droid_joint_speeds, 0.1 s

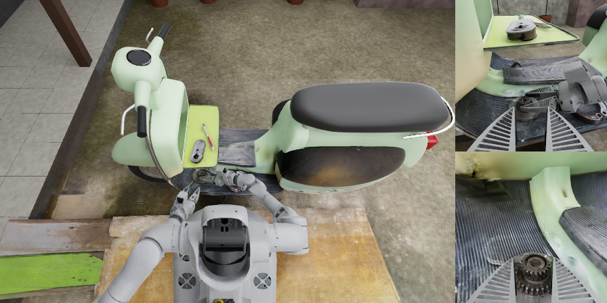R joints -32 -18 -45 -63 14 4 33, 526 137 45, 37 84 -40, 91 -41 0, 54. L joints 115 36 -3 -153 -27 22 18, 353 167 203, 84 -22 -50, -25 -97 1, 44. Camera -185 -4 1423, 54 -1 -84, -1 -100 1

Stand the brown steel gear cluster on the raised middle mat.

[0.03, 0.07, -0.02, 0.12, -0.02, 0.05, 0.00, 0.55, 0.00, 0.00, 0.00, 0.00, 0.00, 0.00, 0.00, 0.63]
